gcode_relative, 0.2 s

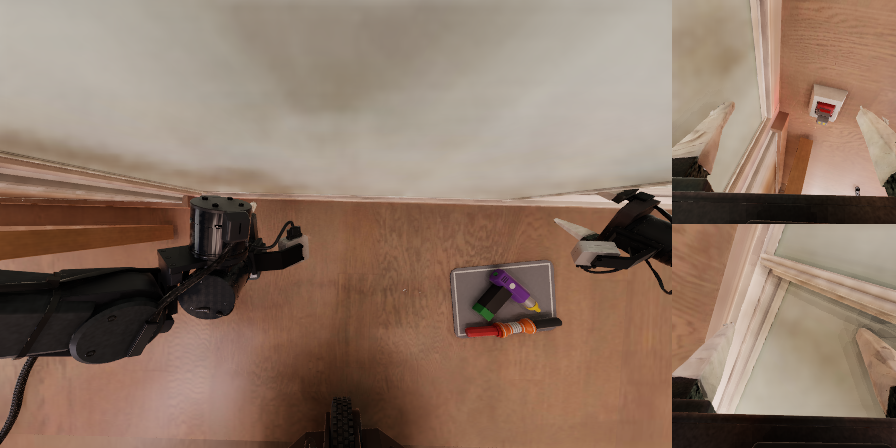R 379 -484 188, 55 30 -78, 69 36 63, 100. L 327 168 211, 27 13 -95, -96 2 -27, 99. Camera 357 7 605, -3 0 -100, -1 -100 0

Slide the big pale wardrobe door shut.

T1 G91 G1 X0.3 Y7.1 Z0.8 A0.1 B0.1 C0.0 S100.6
T2 G91 G1 X0.0 Y0.0 Z0.0 A0.0 B0.0 C0.0 S100.2
